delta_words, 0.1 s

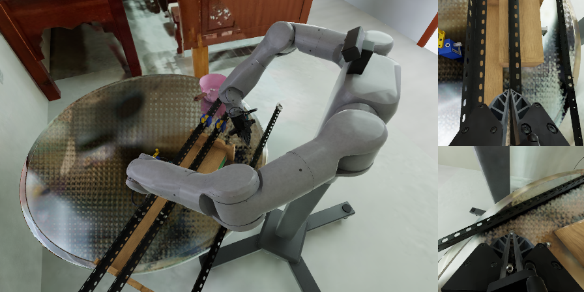R 135 911 737, 34 80 -49, -82 -1 -58, 4. L -173 833 437, 13 95 28, 90 0 -43, 2. Camera 940, 0 78 62, 100 0 0

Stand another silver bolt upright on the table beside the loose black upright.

R right 1 down 6 near 2 tipnear 1 tipright 1 close 4 L right 0 close 2
